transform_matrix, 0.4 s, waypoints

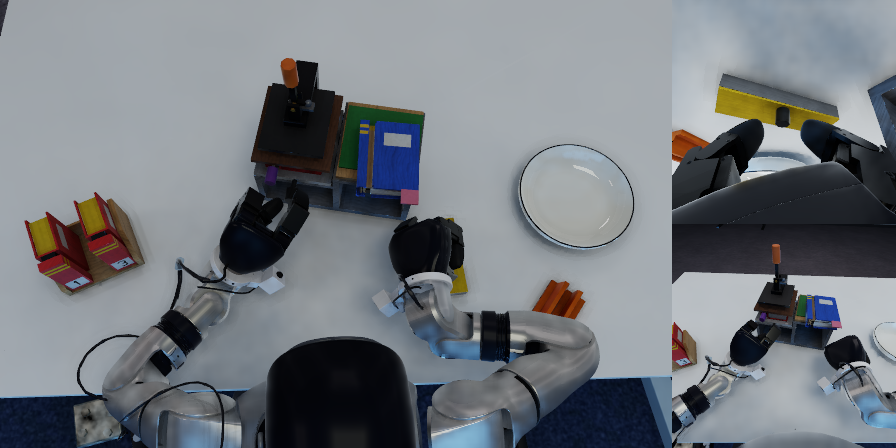R 256 -157 51, 25 -49 -83, 88 47 -1, 30, tips -13 65 129, -14 103 127, -49 43 59. L 327 62 93, 87 -43 -25, -10 -65 75, 45, tips 10 55 128, 11 110 135, 46 40 57. Camera 1 0 849, 36 -1 -93, -2 -100 0
right matrix: -0.398 0.883 0.248 0.256 0.734 0.468 -0.492 -0.157 -0.551 -0.013 -0.834 0.051; gripper: 0.030; thumb: -0.013 0.065 0.129; index: -0.014 0.103 0.127; middle: -0.049 0.043 0.059
left matrix: 0.485 -0.105 0.868 0.327 0.628 -0.649 -0.430 0.062 0.608 0.754 -0.249 0.093; gripper: 0.045; thumb: 0.010 0.055 0.128; index: 0.011 0.110 0.135; middle: 0.046 0.040 0.057

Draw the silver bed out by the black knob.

right matrix: -0.397 0.883 0.250 0.256 0.734 0.469 -0.491 -0.157 -0.551 -0.012 -0.835 0.051; gripper: 0.036; thumb: -0.013 0.066 0.129; index: -0.014 0.102 0.127
left matrix: 0.486 -0.107 0.867 0.336 0.629 -0.645 -0.433 0.057 0.606 0.756 -0.246 0.091; gripper: 0.040; thumb: 0.010 0.054 0.128
